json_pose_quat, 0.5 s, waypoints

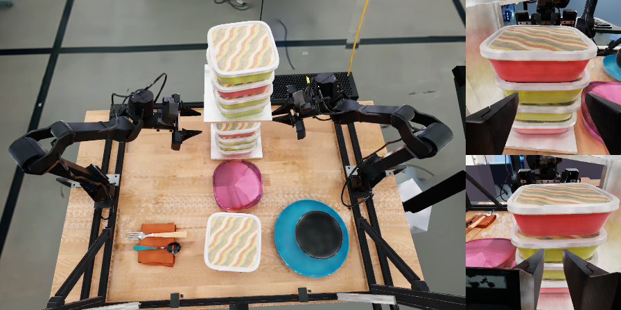R 207 -144 186, -6 96 -27, 100 5 -4, 17. L 189 115 188, 6 -96 -27, -100 -6 2, 65. Camera -256 16 968, 38 -2 -92, -4 -100 0
{"right": {"position": [0.207, -0.144, 0.186], "rotation": [0.448, -0.559, -0.568, -0.406], "gripper": 0.017}, "left": {"position": [0.189, 0.115, 0.188], "rotation": [0.418, 0.586, -0.541, 0.435], "gripper": 0.065}}

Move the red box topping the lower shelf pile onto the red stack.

{"right": {"position": [0.217, -0.144, 0.185], "rotation": [0.450, -0.556, -0.570, -0.404]}, "left": {"position": [0.198, 0.114, 0.189], "rotation": [0.418, 0.585, -0.542, 0.435], "gripper": 0.066}}
